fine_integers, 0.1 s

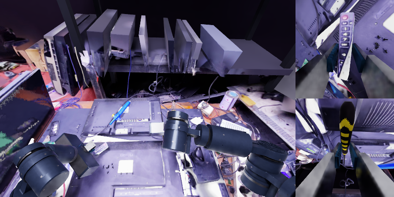R 546 -79 110, 41 3 -91, -5 100 0, 16. L 437 242 124, 44 -13 -89, -66 -71 -23, 26. Base. Camera 151 -1 719, 73 1 -68, 0 -100 -1
54561,-7863,10957,-732,27191,227,1621,43735,24194,12394,-27622,11685,-7259,2635,0,0,0

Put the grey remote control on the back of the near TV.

54557,-7861,10957,-750,27211,202,176,43739,24205,11852,-27619,11687,-7264,1605,-20,19,4
